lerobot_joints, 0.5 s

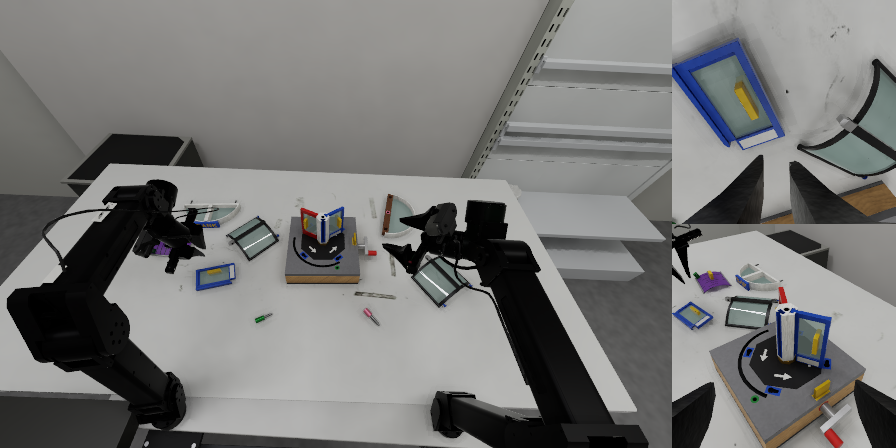R joints 2 76 74 -40 -51 -31, 326 -177 253, 50 77 -39, 84 -55 -1, 87. L joints 9 96 88 -70 14 -75, 346 316 119, 20 -21 -96, 97 -8 22, 16. Camera -59 -33 739, 64 -1 -77, 2 -100 3
{"right_j1.pos": 1.7, "right_j2.pos": 75.8, "right_j3.pos": 73.8, "right_j4.pos": -39.6, "right_j5.pos": -50.6, "right_j6.pos": -31.4, "right_grip.pos": 99, "left_j1.pos": 8.5, "left_j2.pos": 95.7, "left_j3.pos": 87.7, "left_j4.pos": -70.4, "left_j5.pos": 13.8, "left_j6.pos": -74.7, "left_grip.pos": 19}

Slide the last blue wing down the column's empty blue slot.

{"right_j1.pos": 1.7, "right_j2.pos": 75.8, "right_j3.pos": 73.8, "right_j4.pos": -39.6, "right_j5.pos": -50.6, "right_j6.pos": -31.4, "right_grip.pos": 100, "left_j1.pos": 9.4, "left_j2.pos": 91.8, "left_j3.pos": 78.3, "left_j4.pos": -64.2, "left_j5.pos": 14.0, "left_j6.pos": -91.3, "left_grip.pos": 17}
